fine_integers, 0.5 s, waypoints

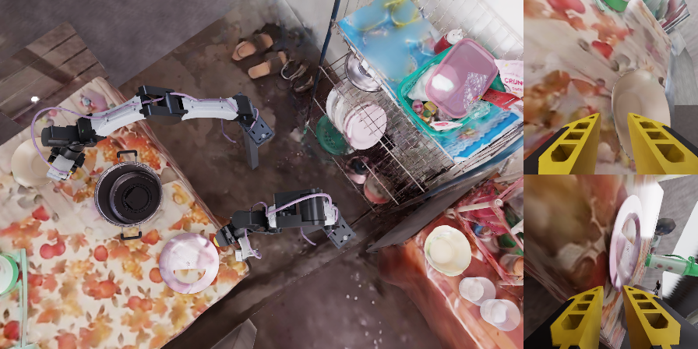R -349 -62 348, -85 17 -50, -50 4 87, 24. L -628 455 426, -77 6 -64, -40 73 55, 33. Camera -256 -181 1683, 12 16 -98, 79 -61 0
-34916,-6235,34835,15006,-17289,-10428,2441,-62784,45537,42604,8157,-21546,-4568,3295

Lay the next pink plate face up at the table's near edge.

-30849,-7569,37156,15275,-17169,-10000,2458,-61395,45787,43276,8176,-21717,-4534,3350
